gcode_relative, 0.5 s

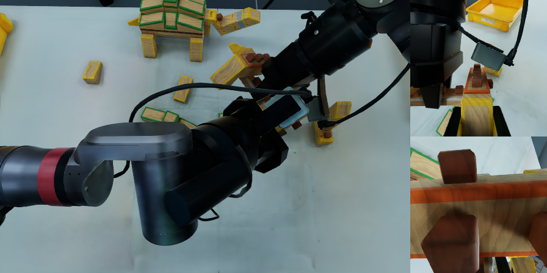R 386 -118 159, -25 58 -78, -40 67 63, 32. L 302 -117 202, 47 -66 -59, -84 -55 -5, 31. Camera 154 0 623, 29 0 -96, 2 -100 1

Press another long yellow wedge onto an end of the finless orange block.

T1 G91 G1 X-0.4 Y0.2 Z0.1 A0.0 B0.0 C0.0 S0.0
T2 G91 G1 X-0.6 Y2.2 Z1.8 A-0.2 B0.6 C-1.0 S0.0
